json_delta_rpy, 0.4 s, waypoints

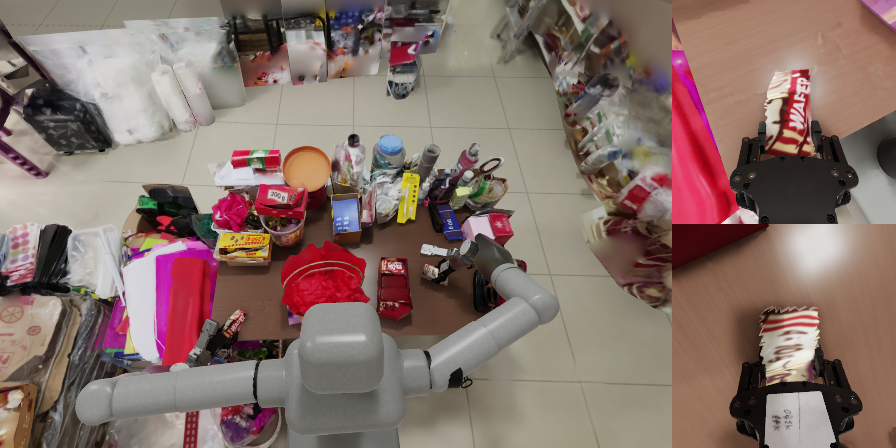R 396 -406 15, 10 27 -96, 91 -40 -2, 51. L 224 397 9, 69 -36 -63, -46 -89 2, 50. Camera -99 14 1334, 49 -3 -87, -6 -100 -1

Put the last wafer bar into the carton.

{"right": {"position": {"x": -1.8, "y": 2.4, "z": 38.7}, "rotation": {"roll": 0.2, "pitch": 0.2, "yaw": 0.3}, "grip": 0.64}, "left": {"position": {"x": -2.2, "y": -3.5, "z": 36.1}, "rotation": {"roll": -2.4, "pitch": -1.1, "yaw": -4.5}, "grip": 0.63}}
